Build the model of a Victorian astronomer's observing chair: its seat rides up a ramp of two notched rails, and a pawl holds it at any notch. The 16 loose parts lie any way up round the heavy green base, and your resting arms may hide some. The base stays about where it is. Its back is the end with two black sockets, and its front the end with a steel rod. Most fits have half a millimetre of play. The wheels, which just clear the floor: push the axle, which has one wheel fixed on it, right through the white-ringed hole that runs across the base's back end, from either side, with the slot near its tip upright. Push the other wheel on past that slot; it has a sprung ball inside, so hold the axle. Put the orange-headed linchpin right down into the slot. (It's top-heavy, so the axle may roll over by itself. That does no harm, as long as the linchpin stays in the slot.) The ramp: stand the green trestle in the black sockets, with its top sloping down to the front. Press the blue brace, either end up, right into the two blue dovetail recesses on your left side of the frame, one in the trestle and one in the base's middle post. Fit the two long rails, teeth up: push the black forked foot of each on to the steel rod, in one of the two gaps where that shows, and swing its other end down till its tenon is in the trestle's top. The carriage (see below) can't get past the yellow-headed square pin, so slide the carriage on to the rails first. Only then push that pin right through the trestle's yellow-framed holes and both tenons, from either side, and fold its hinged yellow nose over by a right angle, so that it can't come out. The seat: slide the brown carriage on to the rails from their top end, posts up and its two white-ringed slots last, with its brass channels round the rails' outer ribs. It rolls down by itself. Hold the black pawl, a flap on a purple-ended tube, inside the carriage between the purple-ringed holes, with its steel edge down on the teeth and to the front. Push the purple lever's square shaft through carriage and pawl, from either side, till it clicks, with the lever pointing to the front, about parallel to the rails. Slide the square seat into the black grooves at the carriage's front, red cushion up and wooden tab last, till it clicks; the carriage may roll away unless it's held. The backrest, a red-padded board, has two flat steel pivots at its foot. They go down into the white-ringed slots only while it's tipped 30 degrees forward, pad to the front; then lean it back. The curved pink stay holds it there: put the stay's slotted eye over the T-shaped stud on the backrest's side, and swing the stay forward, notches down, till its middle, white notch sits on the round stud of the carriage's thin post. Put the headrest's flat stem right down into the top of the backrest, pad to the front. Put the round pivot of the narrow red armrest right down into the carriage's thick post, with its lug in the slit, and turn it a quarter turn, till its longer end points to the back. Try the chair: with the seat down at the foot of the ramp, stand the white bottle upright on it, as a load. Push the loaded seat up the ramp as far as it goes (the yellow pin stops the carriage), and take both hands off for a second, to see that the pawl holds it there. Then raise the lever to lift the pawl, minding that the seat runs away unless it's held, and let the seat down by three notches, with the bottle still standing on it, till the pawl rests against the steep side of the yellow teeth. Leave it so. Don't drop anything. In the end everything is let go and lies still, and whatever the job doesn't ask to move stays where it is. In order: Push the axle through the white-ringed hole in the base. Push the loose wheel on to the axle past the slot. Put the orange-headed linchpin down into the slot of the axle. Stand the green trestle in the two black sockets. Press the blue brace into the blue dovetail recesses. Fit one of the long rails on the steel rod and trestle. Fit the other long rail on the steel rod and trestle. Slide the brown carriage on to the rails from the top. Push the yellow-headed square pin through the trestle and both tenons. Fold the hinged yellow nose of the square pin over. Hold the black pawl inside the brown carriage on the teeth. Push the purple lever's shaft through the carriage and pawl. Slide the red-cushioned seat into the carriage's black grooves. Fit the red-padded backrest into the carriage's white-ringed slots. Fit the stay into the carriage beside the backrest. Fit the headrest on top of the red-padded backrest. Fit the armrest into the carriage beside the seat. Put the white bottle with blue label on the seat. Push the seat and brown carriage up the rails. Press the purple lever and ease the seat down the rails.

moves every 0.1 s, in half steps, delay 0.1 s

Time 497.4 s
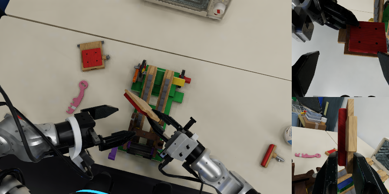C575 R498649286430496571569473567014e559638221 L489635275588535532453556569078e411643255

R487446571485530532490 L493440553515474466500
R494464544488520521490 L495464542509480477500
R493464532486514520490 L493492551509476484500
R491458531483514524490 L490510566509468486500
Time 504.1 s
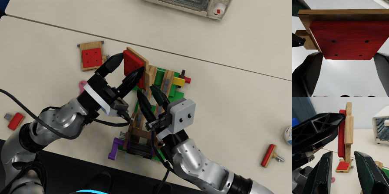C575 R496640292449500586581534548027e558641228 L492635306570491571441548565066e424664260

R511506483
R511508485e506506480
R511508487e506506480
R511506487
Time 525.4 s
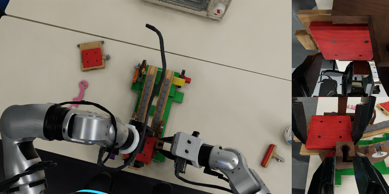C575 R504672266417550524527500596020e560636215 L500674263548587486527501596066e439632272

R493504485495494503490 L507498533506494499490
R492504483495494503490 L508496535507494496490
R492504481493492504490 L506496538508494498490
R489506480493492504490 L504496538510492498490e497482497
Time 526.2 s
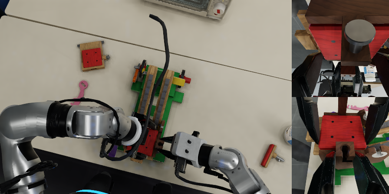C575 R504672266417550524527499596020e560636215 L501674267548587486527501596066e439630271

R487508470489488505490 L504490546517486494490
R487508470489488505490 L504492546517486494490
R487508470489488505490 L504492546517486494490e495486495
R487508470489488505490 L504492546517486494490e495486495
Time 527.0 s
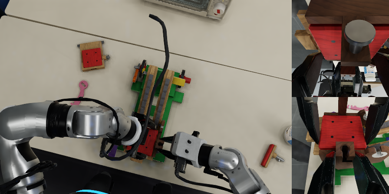C575 R504672266417550524528499596020e560636215 L501674267548587486527501596066e439628271

R487508470489488505490 L504490546517486494490
R491506477490492502490 L504492534513488495490
R494506483492494502490 L502494526509492496490
R495504487494494501490 L502494520507494496490
R497504488496496501490 L502494516505496497490
R498504490 L501494514505496497490
R499502494498498500490 L502496508504498499490
R502500498498500500490 L500498502502498500490
R502500502500502500490 L500498498498500500490e499488496
Le499486496
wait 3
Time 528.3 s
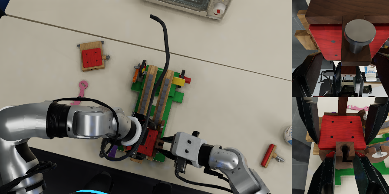C575 R504672266417550524527499596020e560636215 L501674266548587486528500596066e439627271

hold
L500498502500498498514
L500498502502500500512
L502498502502500500509
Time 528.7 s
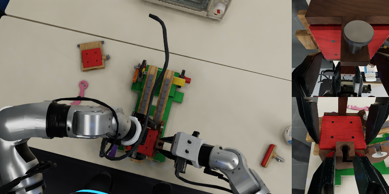C575 R504672266417550524527500596020e560636215 L501674267548587487527500596076e439627270

L503500495
L501502496
L501502496
L501502494
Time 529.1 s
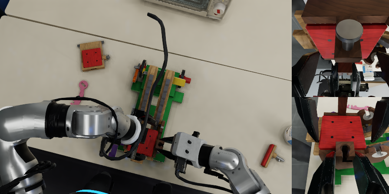C575 R504672266417550524528500596020e560635214 L501674268548587488526499596076e438626270

L503502495
L503502495
L501502496
L501502494
L501502496
L501502496
L501502494
L501502496
L501502496
L503502493
L503502495
L501502494
L501502494
L501502494
L503502493
L503502493
L501502494
L501502494
L503502493
L503502493
R500500500500500500514 L501502494
R502500500500500500512 L501502494
R500500500500500500509 L501502494
R498496500 L503502493
R496496501 L503502493
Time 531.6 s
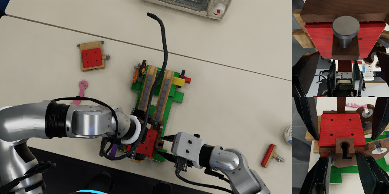C575 R505673265417551524529501596030e560635214 L501674268548587488526499596076e438626270

R496496501 L501502494
R496496501 L501502494
R496496501 L501502496
R496496501 L501502496
R496496501 L501502496
R496496501 L501502496
R496496501 L501502496
R498496500 L501502496
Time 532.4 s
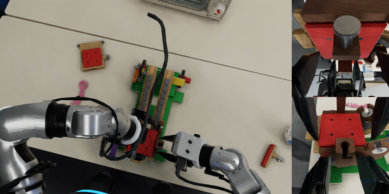C575 R505673265417551524529501596030e560635214 L501674267548587487527499596076e439626270

L501502496
L501502496
L501502496
L501502496
L501502496
L501502496
L501502496
L501502496
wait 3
R526488496 L495476513498492492500
R552474492500500498500 L491450531499484486500
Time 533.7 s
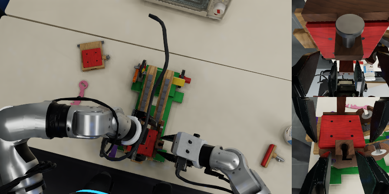C575 R505672265417551524527500596030e560634213 L501673268549586488526499597076e438626270

R554472492 L491446533501484485500
R554474504493508497500 L503458538503478485500
R563478517487514497500 L508470545500472484500
R555484518487514497500 L507480539501476485500
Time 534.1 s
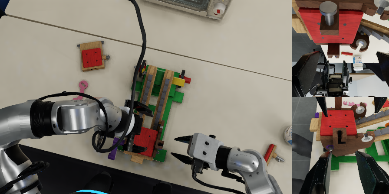C575 R516667265419553525530502595030e560630210 L501666274558581495513497599076e434625269

R554482514486520503540 L506484544500472484505
R558478510487524507540 L506484554502466481505
R563472506489530513537 L502484565502458481500
R562474502487530515518 L500484566502456481500
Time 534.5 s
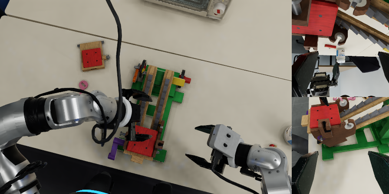C575 R526663268421554531542509590074e559627209 L501664283565575508493495600081e431627268

R559474497488530519507 L493486567500456484500
R556476494490530521500 L488488566498456484500
R555476488490530521500 L482490568499456486500
R552476486493530522500 L478492566499456486500
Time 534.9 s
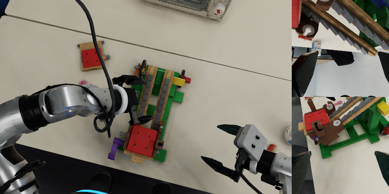C575 R535659266422547541555520581081e557624206 L500663294567570526467497594081e430629268

R553476482493530522500 L476494567497454488500
R552476478495528522500 L474496565497454488500
R552476476495528524500 L471500562496454491500
R552476474495530524500 L469504560496454491500
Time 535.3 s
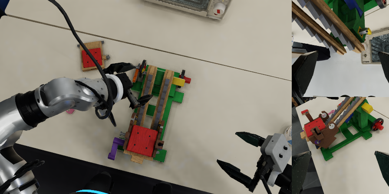C575 R543654263424539552564531570081e555620203 L495663305561566543443500582081e428631268

R551478470495530524500 L466508559494454493500
R550476468497530523500 L463514555492454494500
R549478464497530525500 L460518552491454496500
R550480460496530526500 L460520548489454496500
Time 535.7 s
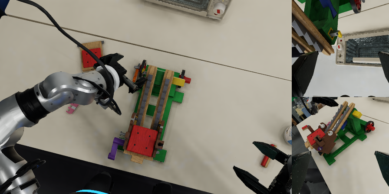C575 R550648259428528564569538561081e553618200 L489665315549566556422505563081e429633268

R540502466490522519500 L456524543489456498500
R524514478488514511500 L453528537487456499500
R512512491493508504500 L450532532486456501500
R507506496497504503500 L448534526484456502500
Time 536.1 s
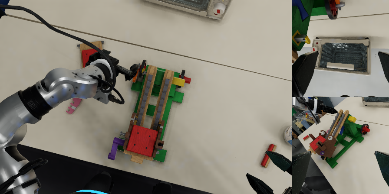C575 R555648255431525568571545554081e553619197 L481671322533571562408508539081e429635269

R507504496e502512489 L447536520482458504500
R507504496e502514489 L444538515482458504500
R509514494492506500500 L444540508480458504500
R510520492488506501500 L445540502481460506500
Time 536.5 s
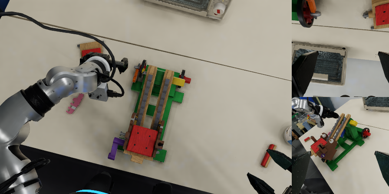C575 R555647255431523569570545555081e553620196 L472678325515578560401508514081e430637270

R507510494494504501500 L463524500486474503500
R505508497 L470520496489480505500
R503506497 L472520496489480505500
R503504497e502512491 L470522496489480505500
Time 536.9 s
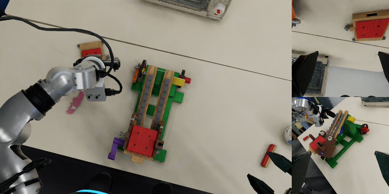C575 R555647255432524569571546554081e553621195 L466682324504583555400506498081e430639270

R503504497e502514491 L474518496488482503500
R507514494492504500500 L483512498492488502500
R509522494488506501500 L487510497494492501500e500512500
R507510496494504501500 L487510495495492503500
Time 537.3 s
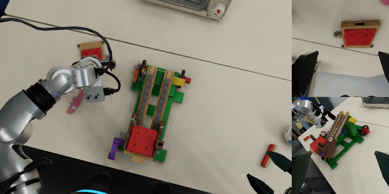C575 R555647255432524569571545554081e553622194 L462686323498586550401504489081e430640270

R505508497 L487506497497492503500
R505506497 L488502501497492503500
R505506497 L485506499496490501500
R506504499e503512495 L489504498496492501500
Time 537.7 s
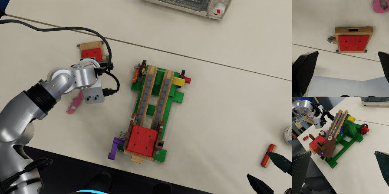C575 R555647255432525569571545554081e554623194 L460687323494588547401501485081e430641270

R506504499e503512495 L496500499
R505512497494504501500 L498496500
R507518494490504500500
R503510497494502501500 L500496502
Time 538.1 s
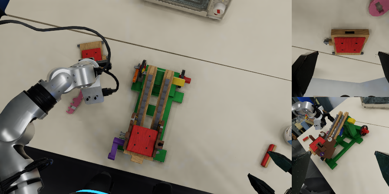C575 R555647255432524570571545554081e554624193 L459688322493588546402501483081e430642270

R502508498 L500496502
R502506498 L500496502
R502506498 L500496502
R502506498 L500496502
R503506497
R502506498
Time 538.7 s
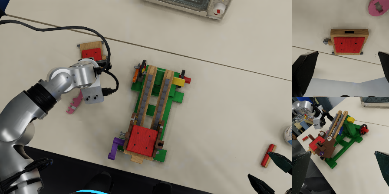C575 R555647255432525569571545553081e554624193 L459688323492588546402501482081e430642270

R502504500 L500496500
R502504500
R502504500
R502504500
R502504500
R502504500
R502504500
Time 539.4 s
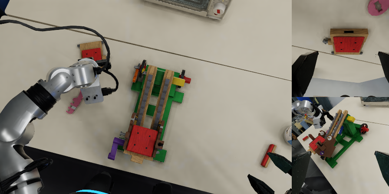C575 R555647255432525569571546553081e554624193 L459688323493588546402501482081e430641270

hold
hold
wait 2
L496522511
L494538518
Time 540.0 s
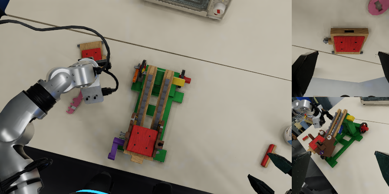C575 R555648255432525569571546553081e554624194 L460688323494589546402502483081e431642270

L488546521
L484542518
L487536515
L488532511
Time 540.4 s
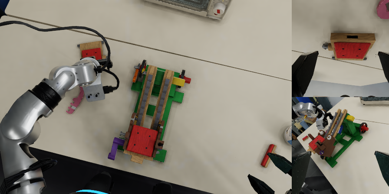C575 R555648255432525569571546553081e554624194 L459694326494588546402503482081e434644271

L490528508
L489524507
L491522504
L491522504
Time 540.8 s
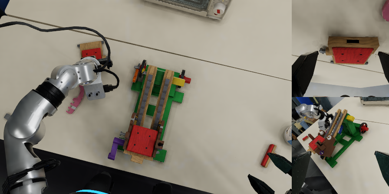C575 R555648255432525569571546553081e554624194 L459697328494588547402503482081e436645272

L493522504
L491522504
L492518502
L492512500
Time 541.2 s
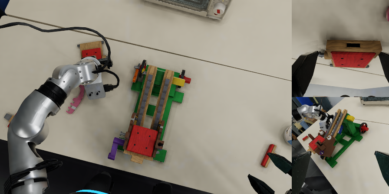C575 R555648255432525569571546553081e554624194 L459699329494588547402503482081e437646272

L491510498
L493508497
L493508497
L493508497
L493508497
L493508497
L493508497
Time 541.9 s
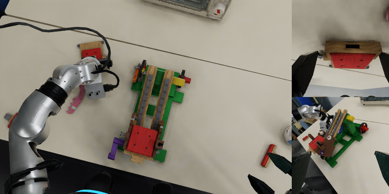C575 R555648255432525569571546553081e554624194 L458700329494588546402502482081e437647272

L496506499
L500502498
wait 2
L498502500
L496502501498500500500
L494502501
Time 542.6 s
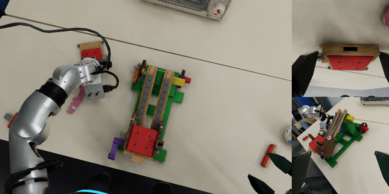C575 R555648255432525569571546553081e554624194 L458701328493589546402501482081e437647272

hold
hold
hold
hold
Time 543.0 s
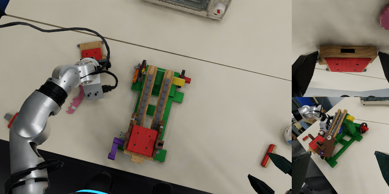C575 R555648255432525569571546553081e554624194 L457701328493589545402501482081e438647272

hold
L502496502
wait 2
L502500500500500500460
L502500500500500500460
L500490500500500500460
L502480500500500500460
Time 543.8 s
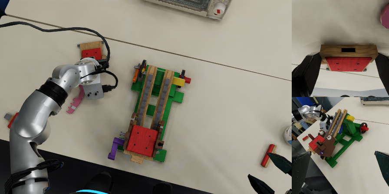C575 R555648255432525569571546553081e554624194 L457701329493589545402501483068e437646272

L502460500500500500460
L504444499
L506458499
L505482497
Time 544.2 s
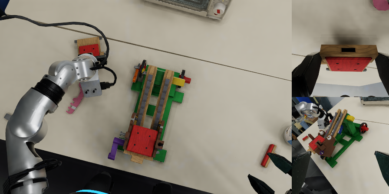C575 R555648255432525569571546553081e554624194 L456693329491588546402499483068e437644272

L505496497
L504498499
L504498499
L504498499
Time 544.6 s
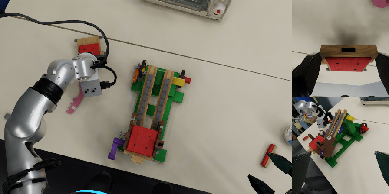C575 R555648255432525569571546553081e554624194 L457693329491589545401499483068e436643272

L502498500
hold
hold
hold
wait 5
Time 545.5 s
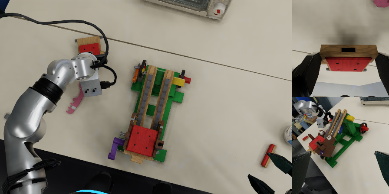C575 R555648255432525569571546553081e554624194 L457693329492589545402500483068e436643272

hold
R487508507494490491500 L530490504503502485490
R474518514489482480500 L559480505504502472490
R476518512489482480500 L557482506504502474490
R476524512489480480473 L564478502504502470490
R476532512486480476473 L572472500505502466490
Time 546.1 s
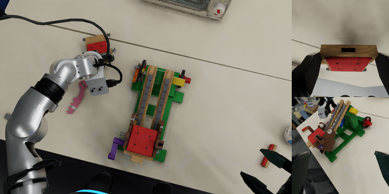C575 R552651257429535561570542557069e555623196 L465690329505588547403514483068e437643272

R481528508487484480485 L561478499504502470490
R483530506489482478500 L565474496503502469490
R479536509488478474500 L571468496504502462490
R483528508491482477500 L559472497503502469490
